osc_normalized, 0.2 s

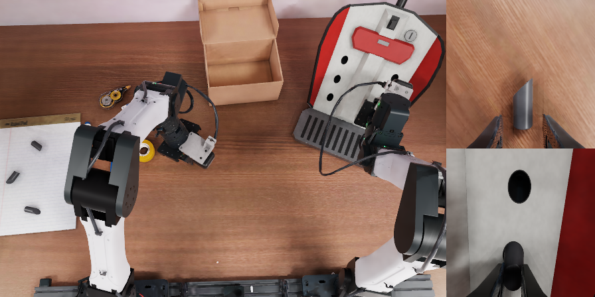R 433 -380 89, 77 -39 -51, -44 -90 3, 13. L 328 96 19, -22 -31 -92, -83 55 2, 29. Camera 18 25 913, 35 -1 -94, -3 -100 0

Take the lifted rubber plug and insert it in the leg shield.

[0.020, -0.009, 0.012, 0.000, 0.000, 0.000, 1.00, 0.000, 0.000, 0.000, 0.000, 0.000, 0.000, 0.40]
